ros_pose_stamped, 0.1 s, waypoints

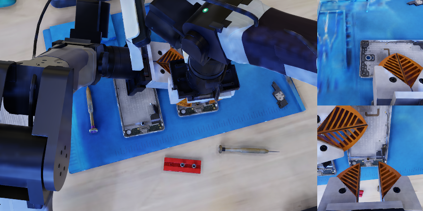R 265 -74 44, -1 0 -100, -10 -99 0, 30. L 348 -63 17, -10 -87 -48, -99 11 -1, 0. Camera 28 71 771, 32 -9 -94, -27 -96 0
right_pose: {position: {x: 0.2648, y: -0.0736, z: 0.0440}, orientation: {x: 0.999, y: -0.051, z: -0.006, w: 0.001}}
right_gripper: {position: 0.0302}
left_pose: {position: {x: 0.3476, y: -0.0627, z: 0.0171}, orientation: {x: 0.571, y: -0.642, z: 0.342, w: 0.379}}
left_gripper: {position: 0.0000}

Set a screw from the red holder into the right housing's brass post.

right_pose: {position: {x: 0.2001, y: -0.0521, z: 0.0564}, orientation: {x: 0.999, y: -0.046, z: -0.005, w: 0.002}}
right_gripper: {position: 0.0316}
left_pose: {position: {x: 0.3465, y: -0.0598, z: 0.0094}, orientation: {x: 0.583, y: -0.644, z: 0.328, w: 0.372}}
